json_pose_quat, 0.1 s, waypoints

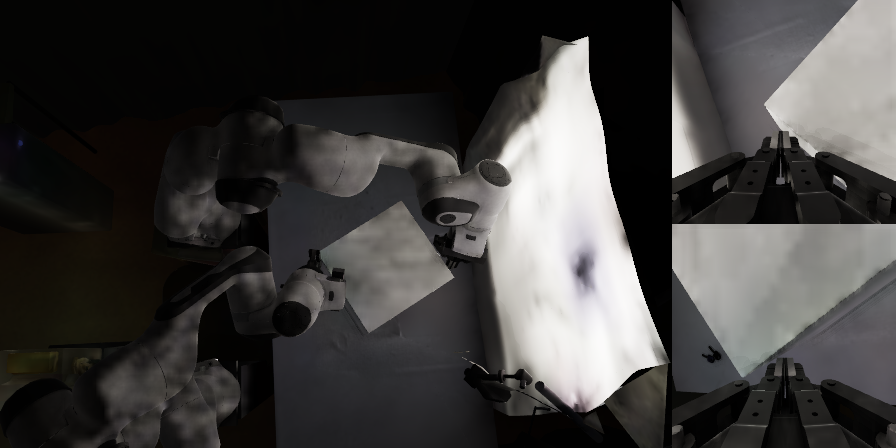R 298 59 239, 12 43 -90, -14 -89 -44, 1. L 631 56 246, -9 -39 -92, -95 31 -4, 1. Camera 345 -128 1499, 0 23 -97, 100 -4 0
{"right": {"position": [0.298, 0.059, 0.239], "rotation": [0.223, -0.971, 0.080, -0.042], "gripper": 0.001}, "left": {"position": [0.631, 0.056, 0.246], "rotation": [0.153, 0.571, -0.796, 0.133], "gripper": 0.001}}

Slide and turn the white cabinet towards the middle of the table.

{"right": {"position": [0.304, 0.063, 0.239], "rotation": [0.228, -0.962, 0.140, -0.061], "gripper": 0.000}, "left": {"position": [0.633, 0.027, 0.234], "rotation": [0.163, 0.515, -0.834, 0.114], "gripper": 0.000}}
